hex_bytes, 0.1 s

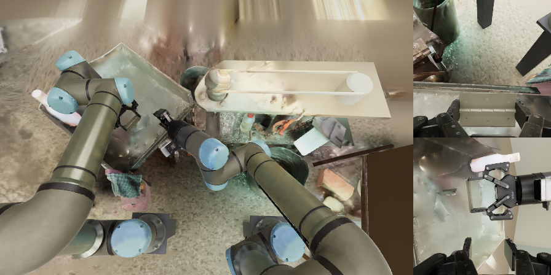R -178 684 331, -65 47 60, -31 -88 36, 46. L -321 785 363, 34 91 -25, -60 0 -80, 74. Camera 1461, -1 94 35, 100 1 0

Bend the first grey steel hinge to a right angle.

8A47B59507E78347C87B38008008008008008009E9
